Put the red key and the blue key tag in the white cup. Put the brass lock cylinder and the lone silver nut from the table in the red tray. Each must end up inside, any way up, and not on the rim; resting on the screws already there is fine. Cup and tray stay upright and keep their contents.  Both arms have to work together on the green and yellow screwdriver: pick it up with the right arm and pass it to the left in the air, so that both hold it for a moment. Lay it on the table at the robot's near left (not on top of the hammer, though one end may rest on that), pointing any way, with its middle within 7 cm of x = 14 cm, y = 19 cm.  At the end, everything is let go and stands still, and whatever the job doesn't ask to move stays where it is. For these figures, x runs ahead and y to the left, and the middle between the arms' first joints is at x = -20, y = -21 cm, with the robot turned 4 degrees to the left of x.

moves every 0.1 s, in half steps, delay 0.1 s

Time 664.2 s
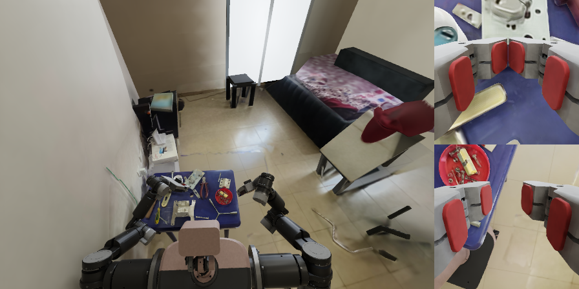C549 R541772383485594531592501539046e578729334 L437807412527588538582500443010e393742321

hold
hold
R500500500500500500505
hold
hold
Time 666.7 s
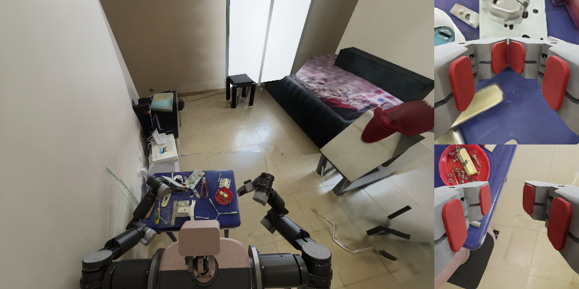C549 R541772383485594531592501539043e578729334 L438807411527588538582500443010e393743320

L499498498
hold
hold
hold
R500500500500500500505
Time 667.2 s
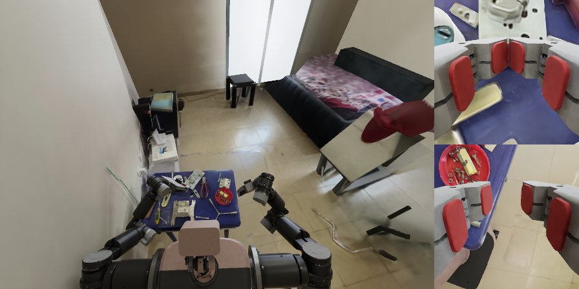C549 R541772383485594531592501539048e578729334 L438807411527588538582500443010e393743320

hold
hold
R500500500500500500505
hold
hold
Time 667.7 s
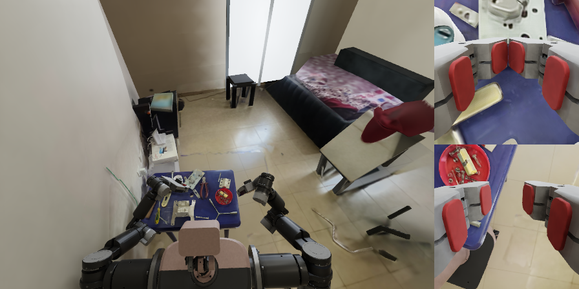C549 R541772383485594531592501539045e578729334 L438807411527588538582500443010e393743320

R500500500500500500505
hold
hold
hold
hold
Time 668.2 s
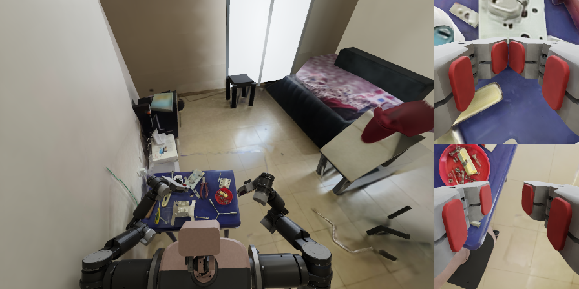C549 R541772383485594531592501539048e578729334 L438807411527588538582500443010e393743320

hold
hold
R500500500500500500506
hold
hold
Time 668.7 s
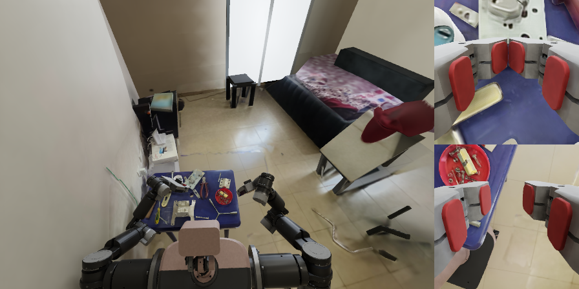C549 R541772383485594531592501539042e578729334 L438807411527588538582500443010e393743320

R500500500500500500505
hold
hold
hold
hold
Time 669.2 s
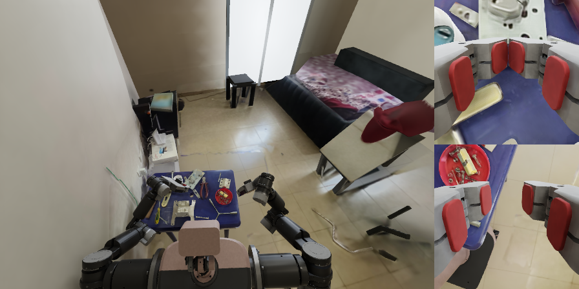C549 R541772383485594531592501539048e578729334 L438807411527588538582500443010e393743320

hold
hold
R500500500500500500505
hold
hold
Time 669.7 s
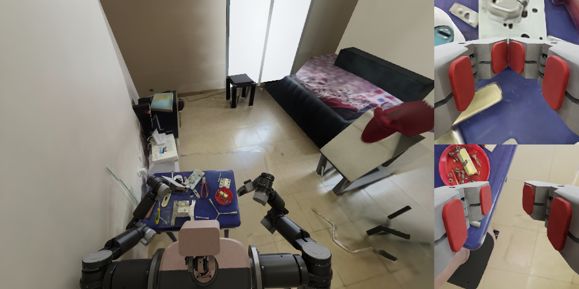C549 R541772383485594531592501539042e578729334 L438807411527588538582500443010e393743320

R500500500500500500505
hold
hold
hold
hold
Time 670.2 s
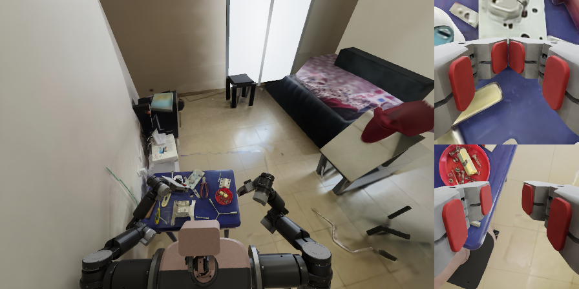C549 R541772383485594531592501539049e578729334 L438807411527588538582500443010e393743320

hold
hold
R500500500500500500505
hold
hold
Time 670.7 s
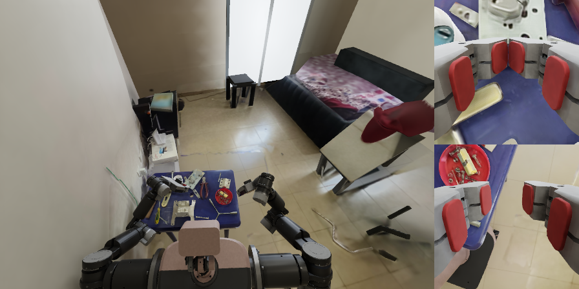C549 R541772383485594531592501539042e578729334 L438807411527588538582500443010e393743320

R500500500500500500505
hold
hold
hold
L502500499
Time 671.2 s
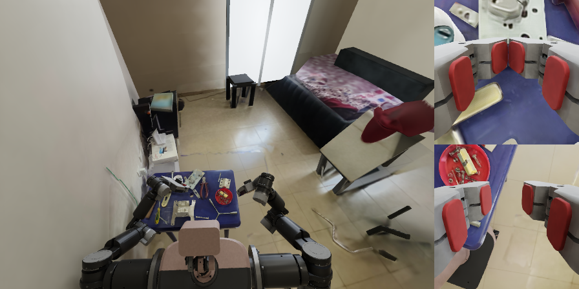C549 R541772383485594531592501539048e578729334 L438807411527588538582500443010e393743320

L503502497
hold
R501500502500500500505 L503500497
L503500497
L503500497
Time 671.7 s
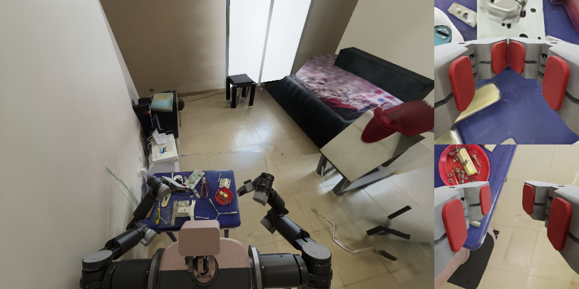C549 R541773383485594531592501539042e578729334 L439807411527588538582500443010e393743320

R500500500500500500505 L503500497
L505500496
L505502496
L506502498
L503500497
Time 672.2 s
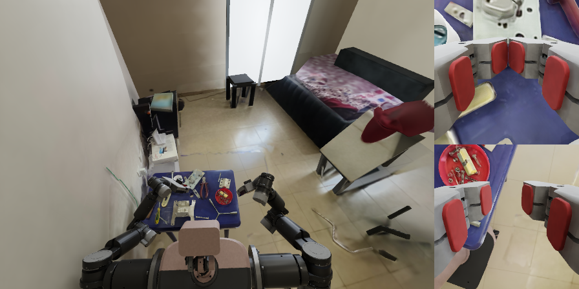C549 R541773383485594531592501539049e578729334 L440807410527588538582500443010e394744320

L503500497
hold
R500500500500500500505 L503500497
L503500497
L505500496
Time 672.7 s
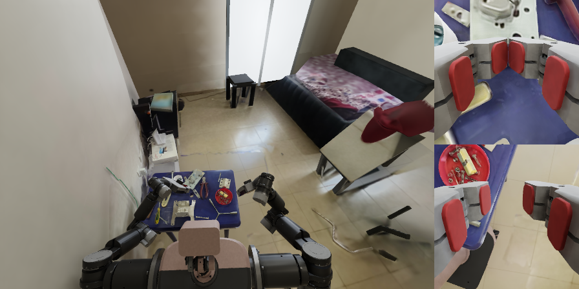C549 R541773383485594531592501539043e578729334 L440807409527588538582500443010e394744320

L505500496
L505500496
L503500497
hold
L504502499
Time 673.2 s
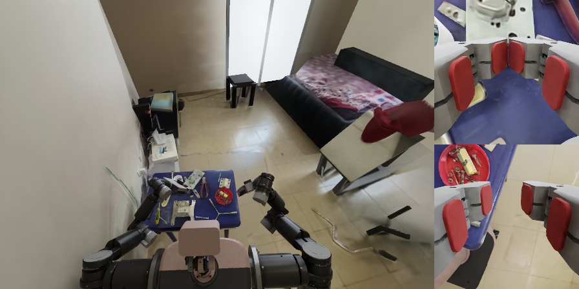C549 R541773383485594531592501539046e578729334 L441807409527588538582500443010e395744319

L504502499
L503500497
R500500500500500500505 L505500496
L505500496
L505500496
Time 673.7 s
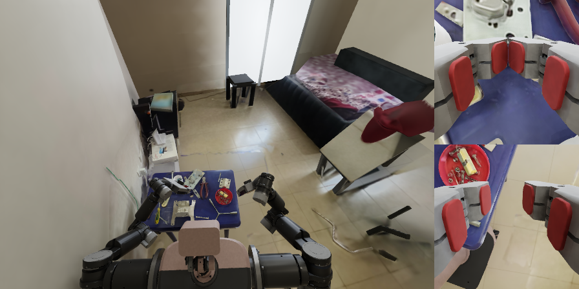C549 R541773383485594531592501539045e578729334 L442807408527588538582500443010e395745319

L503500497
hold
L503500497
L503500497
R500500500500500500506 L503502497
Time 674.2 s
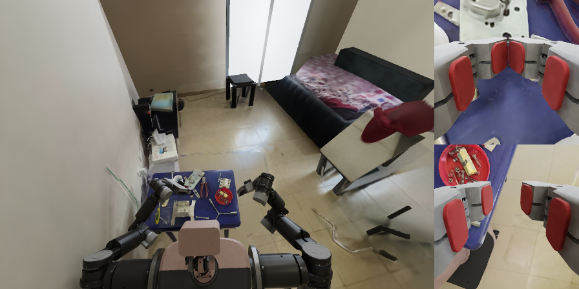C549 R541773383485594531592501539045e578729334 L443807407527588538582500443010e396745319

L505500496
L505500496
hold
L501500498
L503500497
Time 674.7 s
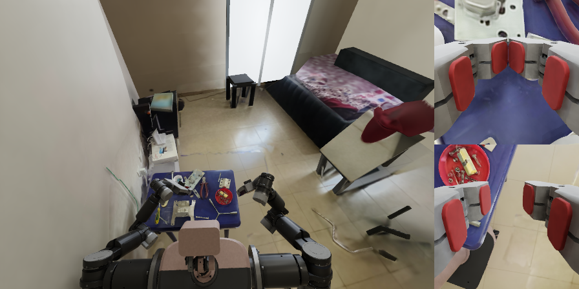C549 R541773383485594531592501539047e578729334 L444808406527588538582499443010e396745318

L503500497
L505500496
L505500496
hold
R500500500500500500505 L501500498
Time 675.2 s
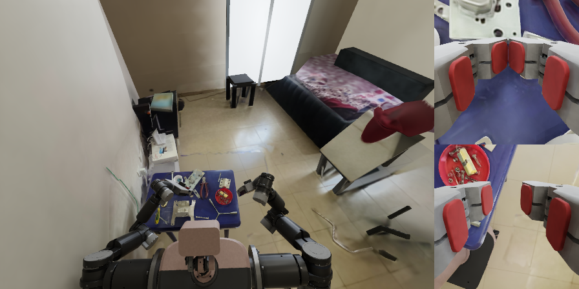C549 R541773383485594531592501539046e578729334 L445808405527589538582499443010e397746318

L503500497
L505500496
R500500500500500500505
hold
hold
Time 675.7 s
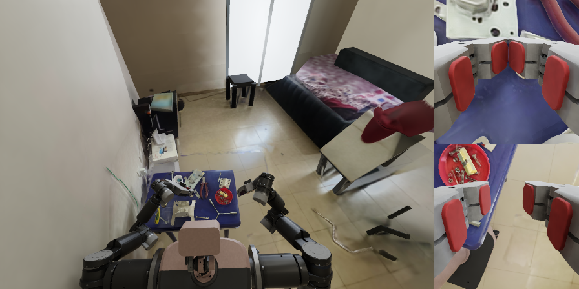C549 R541773383485594531592501539044e578729334 L445808405527589538582499443010e397746318

hold
hold
hold
hold
R500500500500500500505
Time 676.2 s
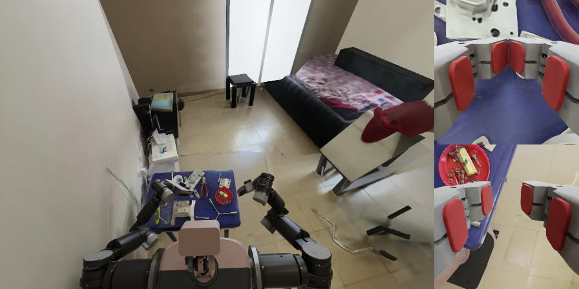C549 R541773383485594531592501539046e578729334 L445808405527589538582499443010e397746318

hold
hold
hold
hold
hold
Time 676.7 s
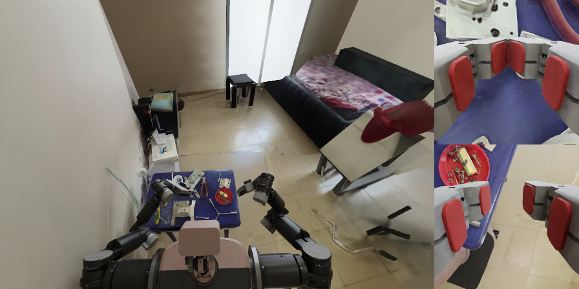C549 R541773383485594531592501539044e578729334 L445808405527589538582499443010e397746318

hold
hold
hold
hold
R500500500500500500506
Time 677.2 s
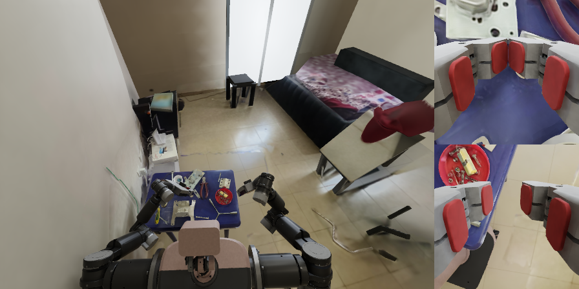C549 R541773383485594531592501539045e578729334 L446808405527589538582499443010e397746318

hold
hold
hold
hold
hold
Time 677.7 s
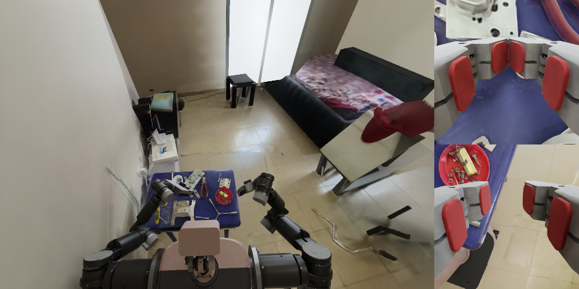C549 R541773383485594531592501539046e578729334 L445808405527589538582499443010e397746318

hold
hold
hold
hold
hold
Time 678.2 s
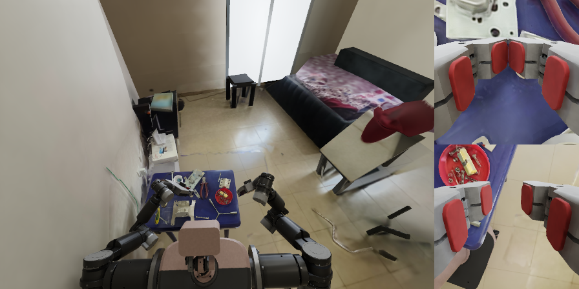C549 R541773383485594531592501539049e578729334 L445808405527589538582499443010e397746318

hold
hold
R500500500500500500505
hold
hold
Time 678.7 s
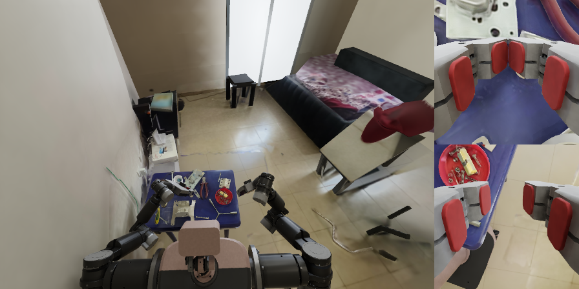C549 R541773383485594531592501539043e578729334 L445808405527589538582499443010e397746318

hold
hold
hold
hold
R500500500500500500505
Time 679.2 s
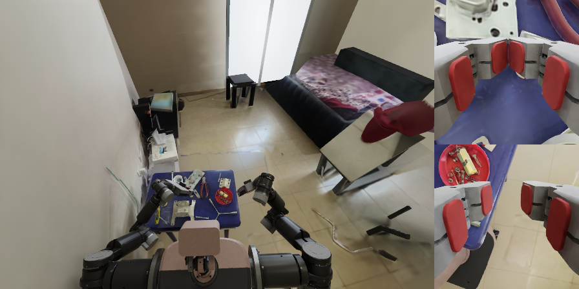C549 R541773383485594531592501539048e578729334 L445808405527589538582499443010e397746318

hold
hold
R500500500500500500505
hold
hold
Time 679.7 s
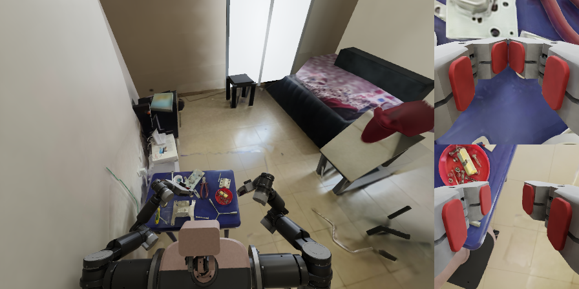C549 R541773383485594531592501539043e578729334 L445808405527589538582499443010e397746318

hold
hold
hold
hold
R500500500500500500506
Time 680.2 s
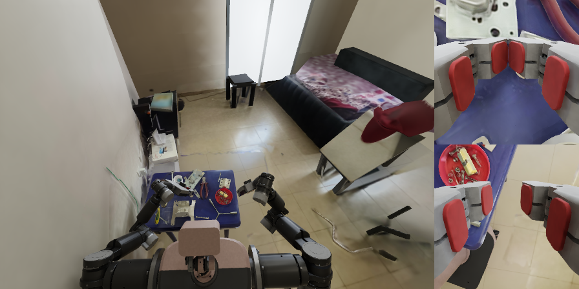C549 R541773383485594531592501539048e578729334 L446808405527589538582499443010e397746318

hold
hold
hold
hold
hold
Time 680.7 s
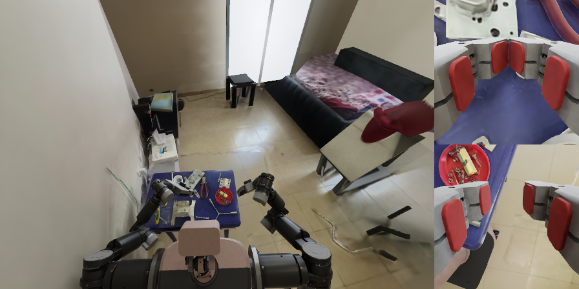C549 R541773383485594531592501539044e578729334 L446808405527589538582499443010e397746318

hold
hold
hold
hold
R500500500500500500505
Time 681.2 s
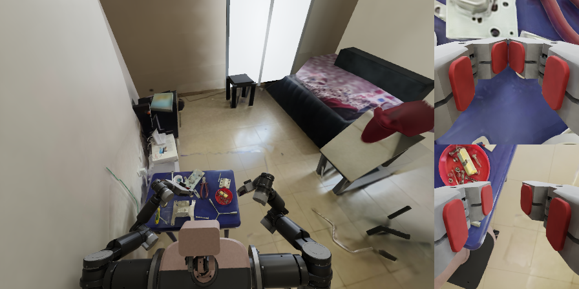C549 R541773383485594531592501539049e578729334 L446808405527589538582499443010e397746318

hold
hold
hold
hold
hold
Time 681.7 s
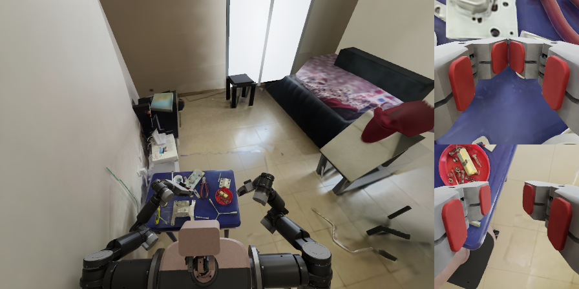C549 R541773383485594531592501539044e578729334 L446808405527589538582499443010e397746318

hold
R500500500500500500505
hold
hold
R500500500500500500505
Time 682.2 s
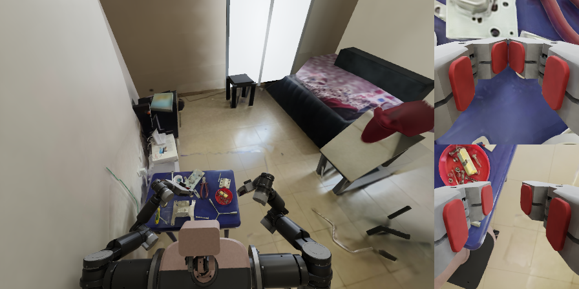C549 R541773383485594531592501539048e578729334 L446808405527589538582499443010e397746318

hold
hold
hold
hold
hold
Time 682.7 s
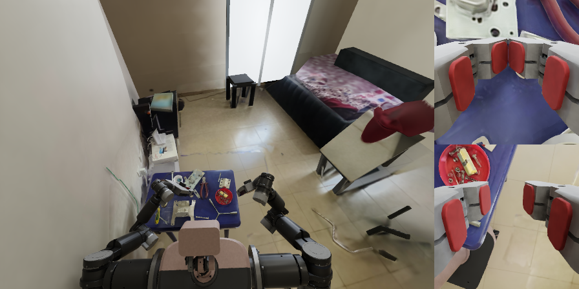C549 R541773383485594531592501539047e578729334 L446808405527589538582499443010e397746318

hold
R500500500500500500505
L498492501
L499482502
L499478502
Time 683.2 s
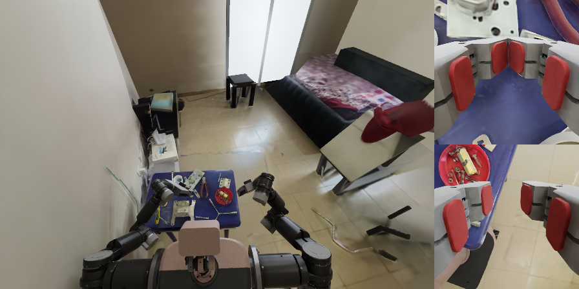C549 R541773383485594531592501539046e578729334 L445807405527589538582500443010e397746318

L499478502
L499488502
L501496502
R500500500500500500505
hold
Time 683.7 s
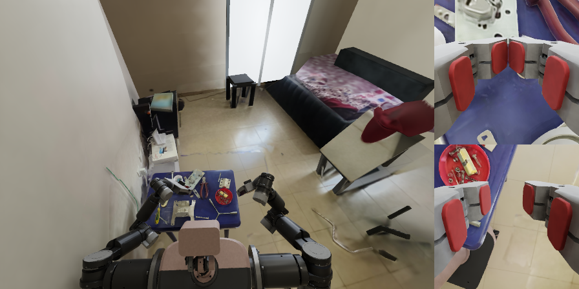C549 R541773383485594531592501539048e578729334 L445804405527589538582499443010e397743320

hold
L494478502495500504540
L487456504490500507540
L486444508490500507532
L488444508490500507517
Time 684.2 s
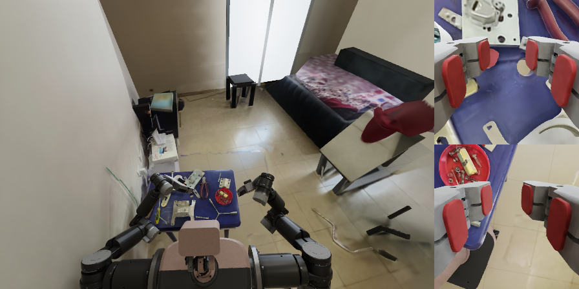C549 R541773383485594531592501539044e578729334 L443798405524591533582499443057e399737324

R500500500500500500505 L494466506495500504506
L499488504
hold
R500500500500500500505 L500500500500500500507
hold
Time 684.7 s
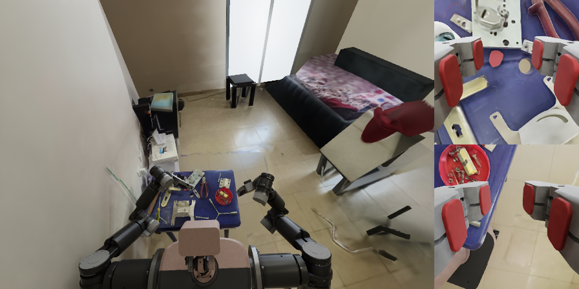C549 R541773383485594531592501539048e578729334 L442793406522593530582499443065e400728328

hold
L500500500500500500506
hold
hold
L500500500500500500506
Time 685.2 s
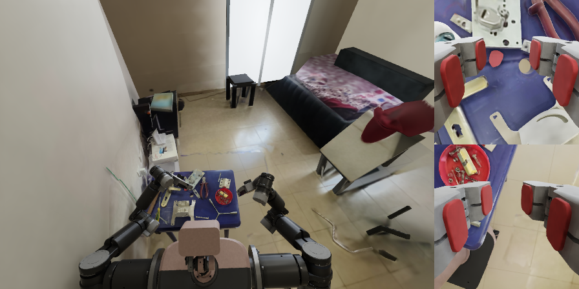C549 R541773383485594531592501539044e578729334 L442793406522593530582499443068e400728328

R500500500500500500505
hold
L500500500500500500505
R500500500500500500505
hold
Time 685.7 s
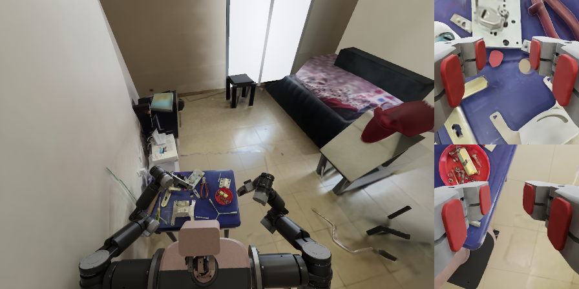C549 R541773383485594531592501539048e578729334 L442793406522593530582499443065e400728328

hold
R500500500500500500505
hold
hold
hold
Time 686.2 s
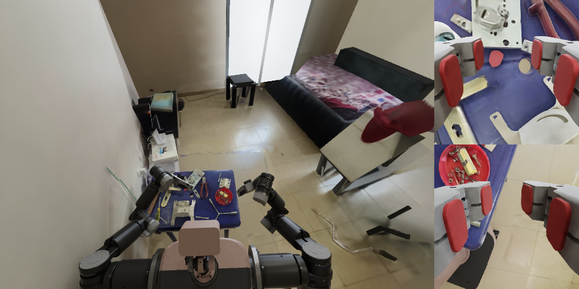C549 R541773383485594531592501539044e578729334 L442793406522593530582499443062e400728328

L500500500500500500505
hold
hold
R500500500500500500505 L500500500500500500506
hold
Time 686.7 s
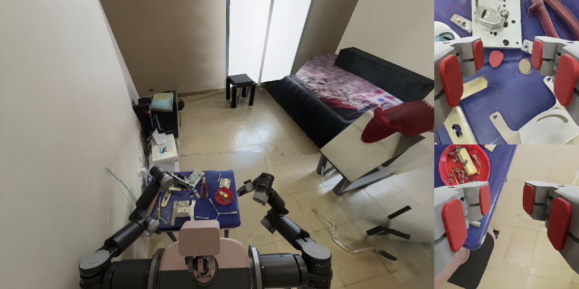C549 R541773383485594531592501539048e578729334 L442793406522593530582499443068e400728328

hold
L500500500500500500507
hold
hold
L500500500500500500506
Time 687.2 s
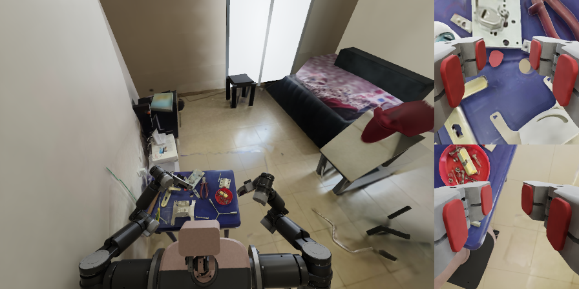C549 R541773383485594531592501539044e578729334 L442793406522593530582499443069e400728328

R500500500500500500505
hold
hold
R500500500500500500505
hold
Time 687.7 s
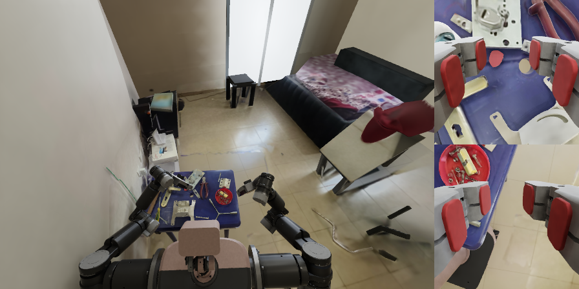C549 R541773383485594531592501539048e578729334 L442793406522593530582499443067e400728328

hold
hold
hold
hold
hold
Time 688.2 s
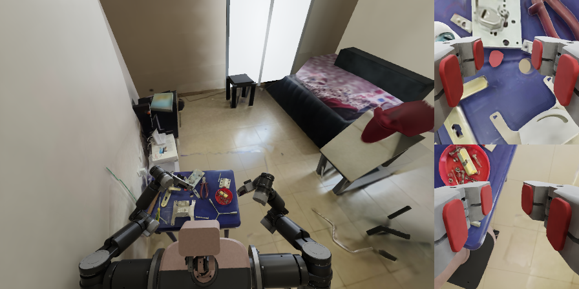C549 R541773383485594531592501539044e578729334 L442793406522593530582499443066e400728328

hold
hold
hold
hold
hold
